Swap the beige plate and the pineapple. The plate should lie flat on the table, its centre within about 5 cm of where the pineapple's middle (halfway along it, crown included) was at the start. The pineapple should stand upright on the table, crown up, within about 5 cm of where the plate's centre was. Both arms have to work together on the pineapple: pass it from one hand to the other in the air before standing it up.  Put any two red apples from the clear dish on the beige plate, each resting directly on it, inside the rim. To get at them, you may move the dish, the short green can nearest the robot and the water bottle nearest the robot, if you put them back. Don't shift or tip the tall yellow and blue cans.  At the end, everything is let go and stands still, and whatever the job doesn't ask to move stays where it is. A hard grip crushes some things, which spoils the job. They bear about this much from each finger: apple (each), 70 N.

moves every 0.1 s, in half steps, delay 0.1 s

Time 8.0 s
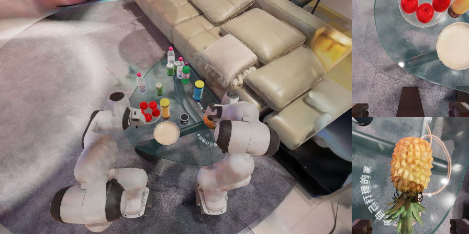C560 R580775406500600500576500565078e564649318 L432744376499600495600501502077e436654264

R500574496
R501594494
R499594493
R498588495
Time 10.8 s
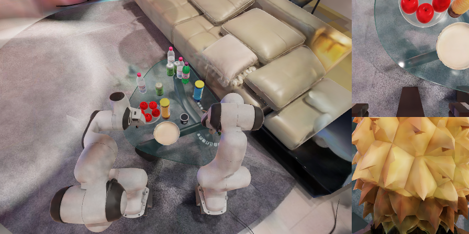C560 R580806405500600500577500564046e562661346 L432744376499600495600501502077e436654264

R498500499500500500491
R498500499500500500491
hold
hold
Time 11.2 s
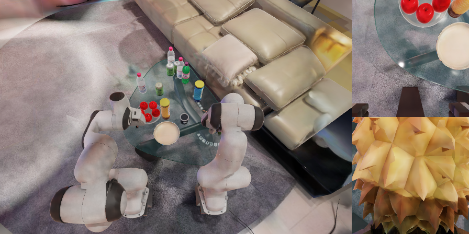C560 R580806405500600500577500564046e562661346 L432744376499600495600501502077e436654264

hold
R500470500
R500440500
R489414495494506504490
R475392488489512508490
R467396485489512510490
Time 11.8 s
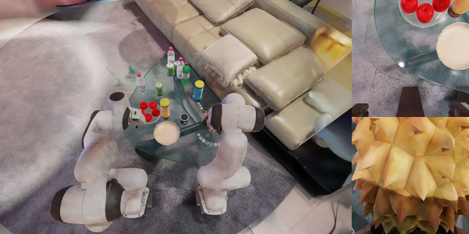C560 R581802406500600499578501563046e562659343 L432744376499600495600501502077e436654264

R448402478482518514490
R435414469474524519490
R424426464467530520490
R417432465464534521490
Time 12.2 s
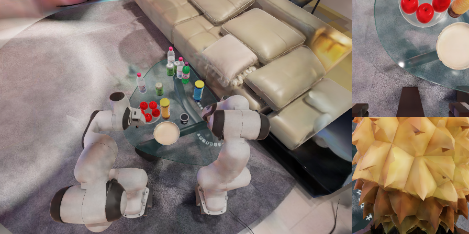C560 R575792405495600492582509556046e562654333 L432744376499600495600501502077e436654264

R411436467463536522490
R408438470462536524490
R404438473463538522490 L506496501500490500500
R404438475463538522490 L512490503500480500500
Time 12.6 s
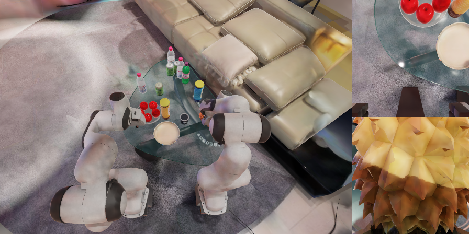C560 R563784400482595474590526535046e561652328 L432744376499600495600501502077e436654264

R402438474463538522490 L522482506502464501500
R401436476463538522490 L530476507502454501500
R399436475462538520490 L534472507499448502500
R398436477462538520490 L533472505499444502500
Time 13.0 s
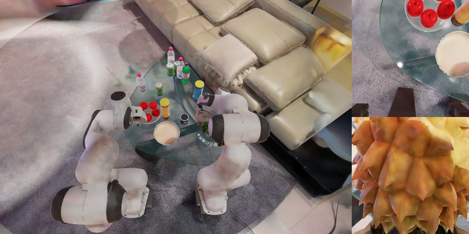C560 R553779397471588463592536513046e560652328 L434742377500600497599501514077e437654264

R396438478463538518490 L531472504497442501500
R395440479463538518490 L531472504497442501500
R393440479463538518490 L531470504497442501500
R392442480462538520490 L531470504497442501500
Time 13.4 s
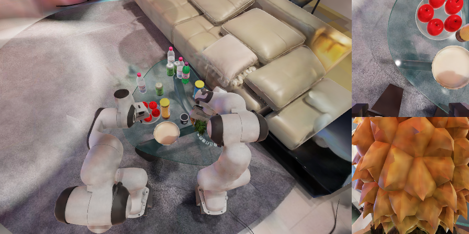C560 R538773393456577454589542484046e558652328 L440738378500600498590501543077e440655263

R394442481462538520490 L531470504497442501500
R394444481460538519490 L531470504497442501500
R393446483460538519490 L531470504496442500500
R390446484460536519490 L531470504496442500500
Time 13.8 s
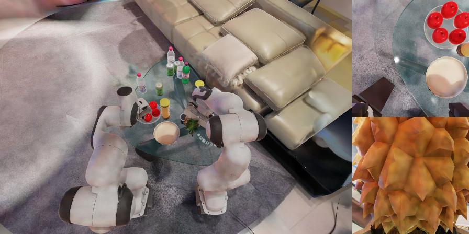C560 R524768391442565452581541458046e557652328 L445734379500600499575501567077e443655263

R417458488473524516490 L523478502496456500500
R418460486473524516490 L523480502497458501500
R412460485470528517490 L526478501498454499500
R425462485475522515490 L522482501496462498500
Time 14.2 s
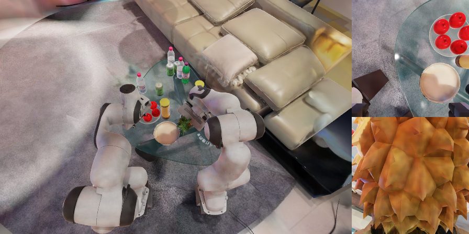C560 R512764390432555452571536440046e556652328 L448731380500600499558500582077e446655263

R418462482474524517490 L522480499496460500500
R410462480472526518490 L523478502496456500500
R423464481476522518490 L522482501497464501500
R417464479474522519490 L523480502497462501500
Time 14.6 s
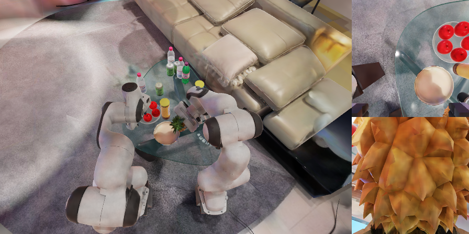C560 R501762388423546455561530426046e554653329 L451729381500600500541500591077e448656263

R410464480473526520490 L526478501497456501500
R422466483475522519490 L522480501496462498500
R416468481475522519490 L523478502496460498500
R411468483473526520490 L523478502498458499500
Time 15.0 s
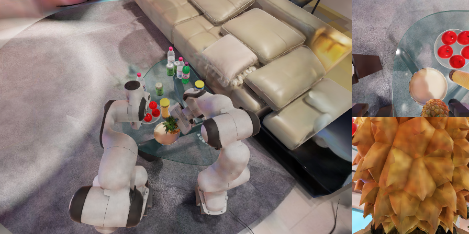C560 R490760387416536460550522416046e552653329 L455726382500600500524500597077e450656263

R421468485477522520490 L522480501497462501500
R416472485477522520490 L524480500497460501500
R417472488477522520490 L524480500496460500500
R419474489478522518490 L523480502496462500500
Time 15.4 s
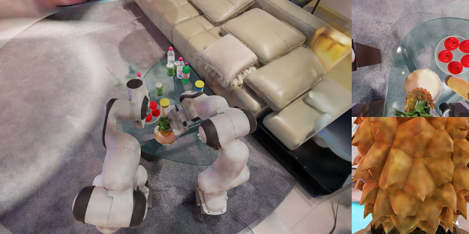C560 R478759385410525465539513409046e550654330 L458724382500600501506499600077e452657263

R428476488481520517490 L519482502496466500500
R440478492486516516490 L517484501496470498500
R452478495489514515490 L515488501496476498500
R460478497491512514490 L512490499496480498500
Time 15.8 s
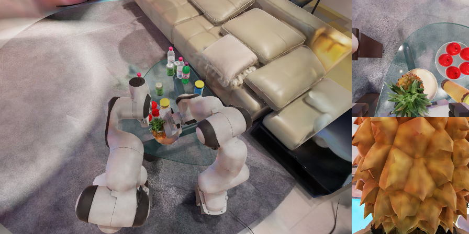C560 R468758383406516471530505405046e547655332 L460722383500600501491499600077e454657263

R465478499494512513490 L512490499497482501500
R472478498497508512490 L508492497497486501500
R474478499498508510490 L508492497496486500500
R474476499498508510490 L508492497496488498500
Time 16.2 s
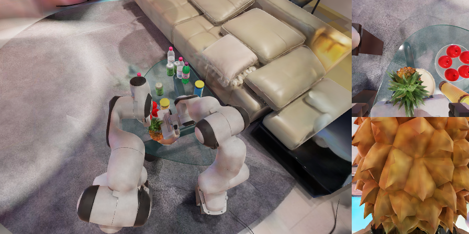C560 R465758383404512474527501404046e546655333 L461721383499600502485498599077e455657263

R471476500497508512490 L510492498496486498500
R470476497497508512490 L510492498496486498500
R475476497498506510490 L508494497496490500500
R480476500500504509490 L506496496496492500500
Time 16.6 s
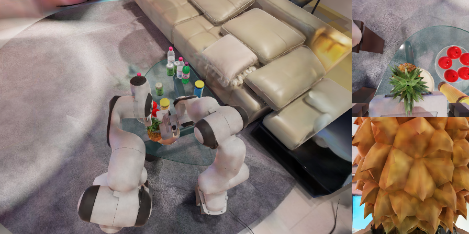C560 R463758383404510476524499403046e545656333 L462720383500600502481498598077e456657263

R487476500503504508490 L506496496496494500500
R488476503503504508490 L504496497496494498500
R488476503503504508490 L504496497496494498500
R488476503503504508490 L504498497
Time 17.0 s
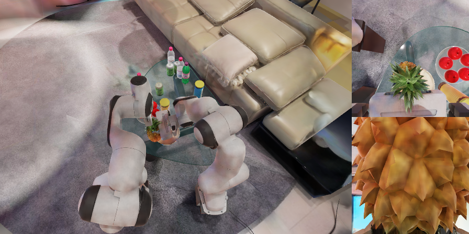C560 R462758382403510476524498403046e545656333 L462720383500600501479499598077e456657263

R490476502503502508490
R496480500504500506490
R500484500505500504490
R504490502
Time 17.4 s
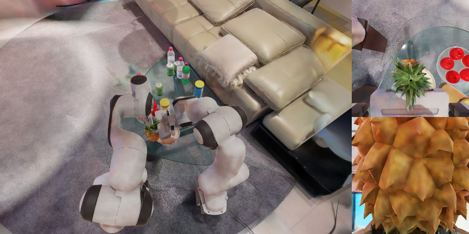C560 R460756382403507477523498403046e545656333 L462720383500600500477500597077e457658263

R504494500
R504500497
R502502496
R503504495
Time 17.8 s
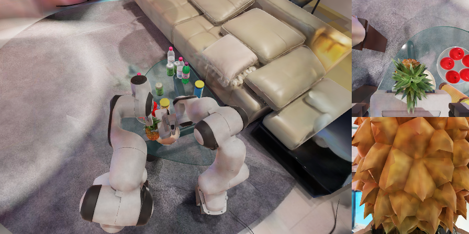C560 R460755383403507477523500403046e545655332 L463720383500600500477500597077e457658263

R503504495
R502504496
hold
hold
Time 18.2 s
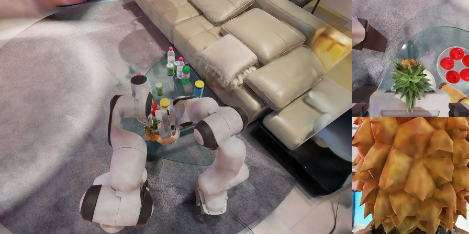C560 R460755382403507477523500403046e545655332 L463720383500600500477500597077e457658263

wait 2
L500524500
L500548500
L499572502
L498586504
L497574505
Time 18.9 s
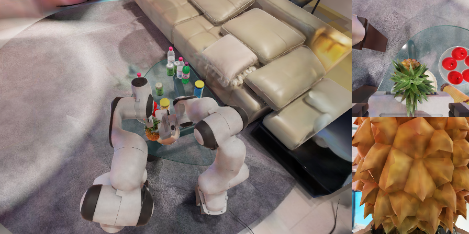C560 R460755382403507477523500403046e545655332 L463724382500600499477501597077e457658264

L497566505
L499556506
L501552507
L501548507
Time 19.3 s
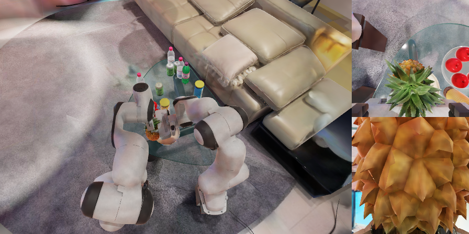C560 R460755382403507477523500403046e545655332 L462733382500600499476501597077e457657265

L501542507
L502536505
L502534505
L502534505
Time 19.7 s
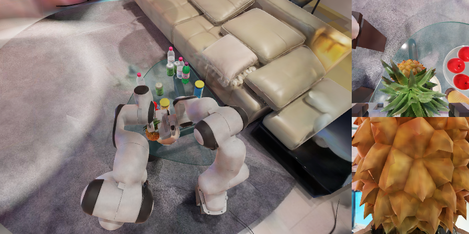C560 R460755382403507477523500403046e545655332 L462737382500600499476501597077e457656266

L502534505
L500532504
L500526504502504501491
L502520505502504501491
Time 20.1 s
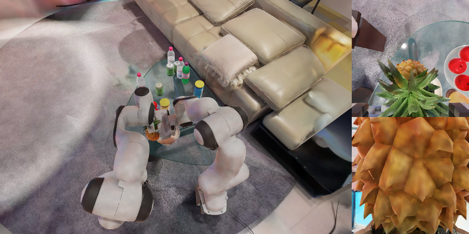C560 R460755382403507477523500403046e545655332 L462740382500600499476501597072e457656267

L502516505502504501483
L501514507503504499483
L501514507503504499483
R500500504 L502514501500504500483
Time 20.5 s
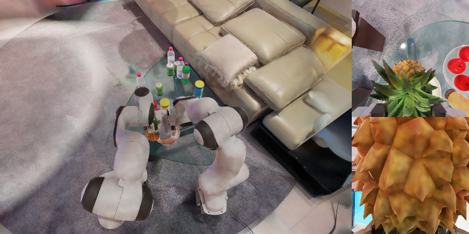C560 R460755382403506477523501403046e545655332 L462741383500600499476501597042e457656268

R500500504 L502512501502504501483
R500500504 L503510499500504500483
L503510499500504500491
L501508498500504500491
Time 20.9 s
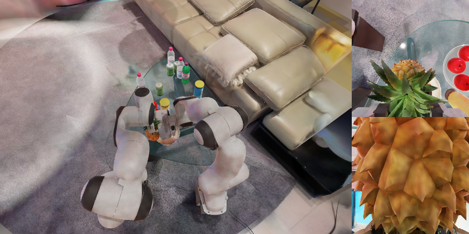C560 R460755382403506477523501403046e545655332 L462741383500600500476500597035e457656268

L501508498500502500491
R497496501 L499506497
R497496501 L499504497
R496494500 L499504497
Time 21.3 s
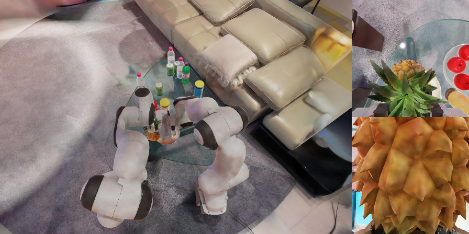C560 R461756382403507478522501403046e545655332 L463742383500600500477500597035e457655269

R496494500 L499504497
R496494500 L499504497
R496494500 L499504497
R496494500 L499504497
R496494500 L499504497
R496494500 L500504496
R496494500 L500504496
R496494500 L500504496
R496494500 L500504496
R496494500499500502533 L500504496
R496494500499500502533 L500504496
R500496500500500500524
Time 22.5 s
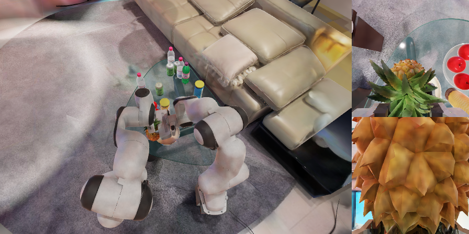C560 R460755382403506477523500403064e545655332 L463743383500600500478500597035e456655269

R512514497 L498492504
R518524495 L501484507
R518526495 L501484507
R517524497 L501484507
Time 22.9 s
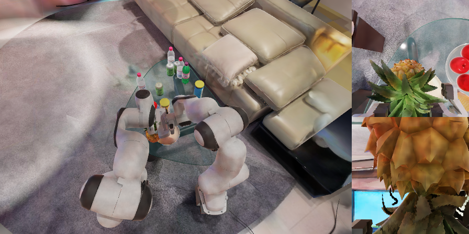C560 R458752383403506477523499403078e545655331 L462744382500600499478501598035e456655269

R512520497 L499486506
R507514499 L498488504
R526506506 L497492501
R549500514 L496496500
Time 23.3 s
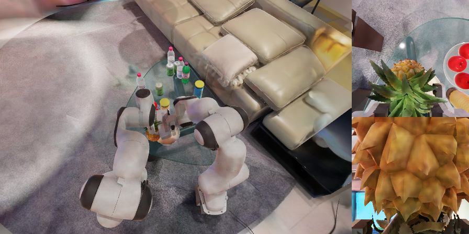C560 R461755382403507478522499402078e545655332 L463743383500600500478500598035e456655269

R573496519 L495498497
R591492518 L497498496
R595498514507494499500 L499498497
R595506509511494496500
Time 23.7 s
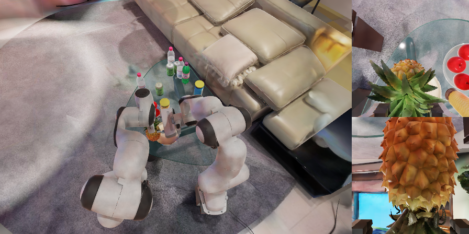C560 R471757386402508480521500402078e548655333 L462742383500600500478500597035e457655269

R587522503516490490500
R578536499520488485500
R565540497521488483500
R558556498525488479500
